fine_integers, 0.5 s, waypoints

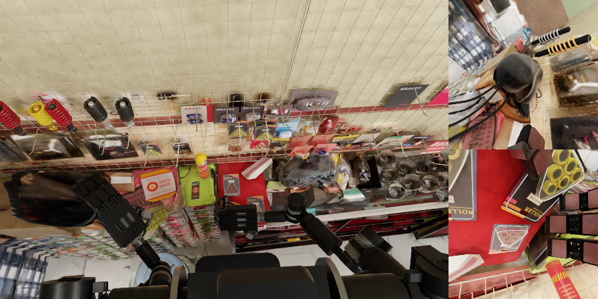R 371 36 -6, -29 51 -81, 72 67 16, 43, tips -27 91 160, -19 149 175, -37 154 137, -35 173 111. L 358 482 294, 94 1 -35, -11 -94 -33, 122, tips -34 -91 164, 69 -223 214, 64 -249 188, 62 -267 155. Camera 50 59 1447, 41 -1 -91, -5 -100 -1
37063,3559,-589,-9760,-24094,-5183,4274,-2710,9145,15984,-1870,14894,17505,-3694,15408,13708,-3517,17327,11098,35798,48187,29407,-23873,4134,-16506,12200,-3406,-9120,16399,6866,-22285,21402,6442,-24944,18820,6231,-26712,15501

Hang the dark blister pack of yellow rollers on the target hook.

38996,3267,12941,-6467,-29367,-7211,4164,-2705,9144,15989,-1843,14915,17523,-3688,15423,13721,-3512,17340,11107,35798,48187,29408,-23873,4134,-16506,12200,-3413,-9121,16390,6857,-22283,21401,6372,-24926,18815,6226,-26710,15501
